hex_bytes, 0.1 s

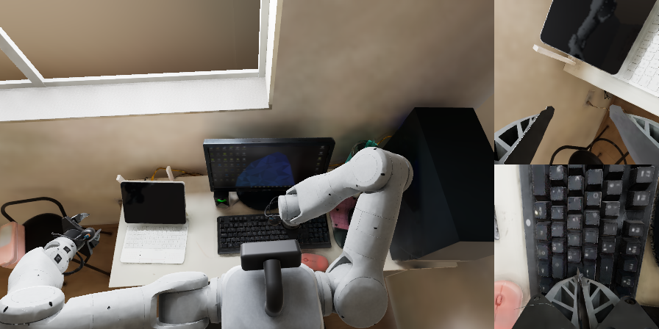R 153 1123 323, 4 100 0, -6 0 100, 0. L -563 999 313, 1 71 70, 41 64 -65, 70. Camera 1176, -1 88 48, 100 1 0

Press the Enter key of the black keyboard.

7FD7FD813800800800FFF800800800800800800254
